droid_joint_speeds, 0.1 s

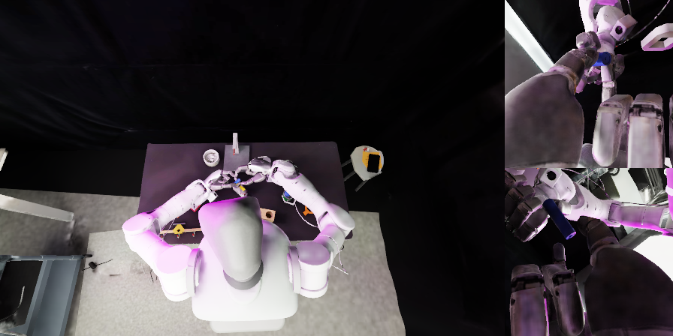R joints 48 -38 33 89 -91 13 30, 395 19 218, -40 78 -49, -80 -56 -23, 35, tips -43 -75 195, -40 -123 200, -24 -81 96, -2 -80 90, 17 -88 80. L joints 56 -50 1 86 -39 2 40, 392 42 184, -33 -93 15, 91 -35 -20, 10, tips -39 86 184, -38 110 189, -24 86 93, -4 87 86, 15 92 76. Camera 41 -14 1267, 36 -2 -93, -3 -100 2

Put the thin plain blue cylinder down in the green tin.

[-0.02, 0.05, -0.02, -0.03, -0.01, -0.02, 0.00, 0.61, 0.000, 0.000, 0.000, 0.000, 0.000, 0.000, 0.000, 0.000, 0.000, 0.000, 0.000, 0.000, 0.000, 0.000, 0.000, 0.00, 0.00, 0.00, 0.00, 0.00, 0.00, 0.00, 1.00, 0.000, 0.000, 0.000, 0.000, 0.000, 0.000, 0.000, 0.000, 0.000, 0.000, 0.000, 0.000, 0.000, 0.000, 0.000]
